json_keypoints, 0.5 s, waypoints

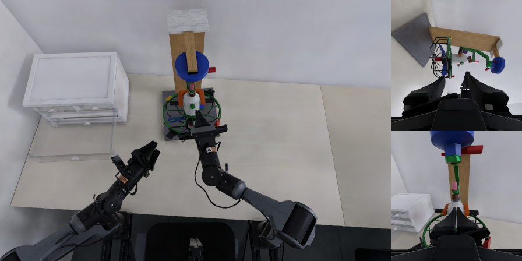R 356 -5 341, 96 26 -6, 26 -96 -4, 0. L 237 137 293, 85 -51 -14, 20 6 98, 50. Camera -6 -3 1088, 37 0 -93, 6 -100 2
{"right": {"points": [240.4, -36.3, 347.9, 353.3, 4.9, 341.0, 358.5, -14.4, 340.3]}, "left": {"points": [135.2, 198.3, 310.3, 244.2, 139.6, 327.1, 230.0, 135.3, 258.9]}}

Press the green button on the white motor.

{"right": {"points": [237.4, -22.9, 337.3, 350.1, 14.8, 317.8, 354.8, -4.6, 317.8]}, "left": {"points": [128.8, 199.2, 304.1, 236.6, 136.7, 314.3, 218.9, 133.9, 247.0]}}
